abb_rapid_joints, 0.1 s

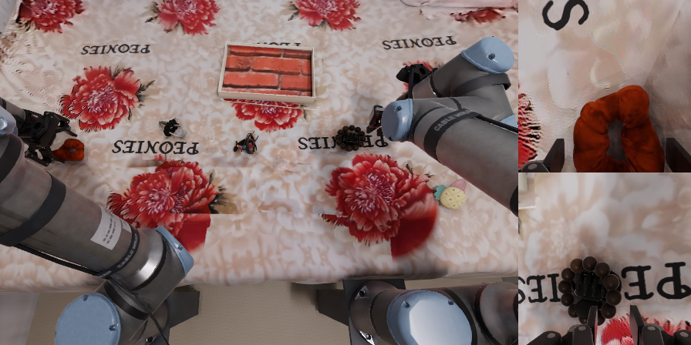R joints -87 -95 -123 -46 105 12, 479 -340 94, 10 26 -96, -12 -95 -28, 32. L joints -40 -108 -113 -53 81 154, 460 582 23, 7 -16 -98, -97 23 -10, 88. Camera 72 5 737, 39 -1 -92, -1 -100 1
T_ROB_R: MoveAbsJ [-86.6,-94.7,-122.7,-45.9,105.0,11.8], vmax, fine, tool0;
T_ROB_R: g_MoveTo 32.3;
T_ROB_L: MoveAbsJ [-40.2,-108.5,-113.1,-52.8,81.2,154.1], vmax, fine, tool0;
T_ROB_L: g_MoveTo 87.6;

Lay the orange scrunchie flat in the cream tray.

T_ROB_R: MoveAbsJ [-87.0,-94.2,-123.9,-44.5,105.3,15.1], vmax, fine, tool0;
T_ROB_L: MoveAbsJ [-40.4,-108.6,-112.9,-53.0,81.4,153.9], vmax, fine, tool0;
T_ROB_L: g_MoveTo 47.6;
